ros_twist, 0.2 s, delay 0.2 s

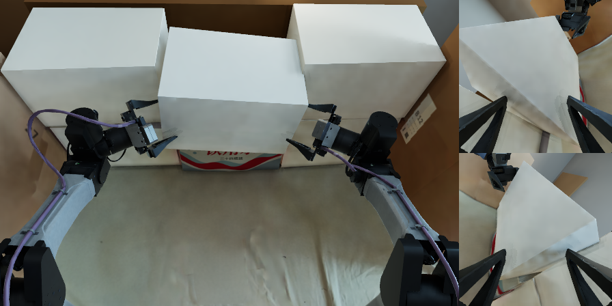R 463 -186 322, 48 87 -4, 67 -34 66, 90. L 464 145 331, 51 -86 -6, -66 -34 -67, 90. Camera -1 -2 941, 52 -2 -85, -1 -100 2

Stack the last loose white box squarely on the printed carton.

right_twist: {linear: {x: 0.000, y: 0.003, z: 0.003}, angular: {x: -0.03, y: -0.01, z: -0.01}}
right_gripper: {position: 0.090}
left_twist: {linear: {x: -0.001, y: -0.001, z: 0.003}, angular: {x: 0.02, y: 0.00, z: 0.00}}
left_gripper: {position: 0.090}
